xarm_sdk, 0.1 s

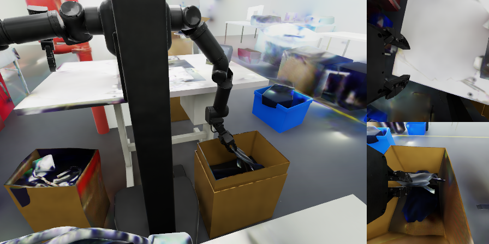R -19 -549 -393, -11 -50 -86, -2 86 -50, 12. L 324 460 153, -2 10 -100, -98 -21 0, 87. Camera -929 67 465, 82 -24 -52, -28 -96 0
right.set_servo_cartesian([-18.7, -548.9, -392.7, -149.5, -6.0, 177.8])
right.set_gripper_position(100)
left.set_servo_cartesian([323.7, 459.8, 152.8, -179.9, 5.7, -77.7])
left.set_gripper_position(699)

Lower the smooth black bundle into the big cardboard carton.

right.set_servo_cartesian([-17.2, -546.3, -393.6, -149.4, -5.6, 177.7])
right.set_gripper_position(442)
left.set_servo_cartesian([323.6, 460.0, 152.7, -180.0, 5.8, -77.7])
left.set_gripper_position(686)
